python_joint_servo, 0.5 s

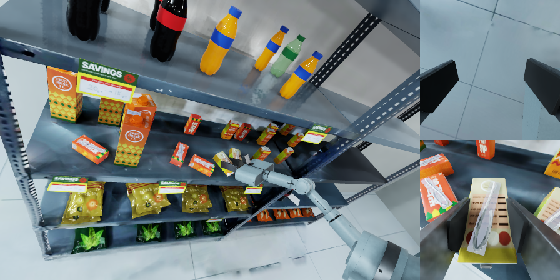R joints 99 -30 -66 -100 81 33 -22, 586 -632 51, 80 13 -59, 15 -99 -1, 43. L joints -88 -89 102 -101 14 47 -17, 317 418 -361, 24 3 -97, 0 -100 -3, 88. Base. Head -42 52. Camera 333 -26 614, 42 -66 -62, -52 -74 43
right.servo_j([1.735, -0.530, -1.149, -1.744, 1.410, 0.581, -0.380])
right.gripper.move(0.043)
left.servo_j([-1.538, -1.550, 1.774, -1.764, 0.252, 0.815, -0.299])
left.gripper.move(0.088)
base.move(0.000, 0.000, 0.000)
head.move(-0.738, 0.907)

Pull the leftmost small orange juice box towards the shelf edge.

right.servo_j([1.855, -0.895, -1.054, -2.067, 0.561, 0.965, 0.296])
right.gripper.move(0.037)
left.gripper.move(0.087)
base.move(0.000, 0.000, -0.001)
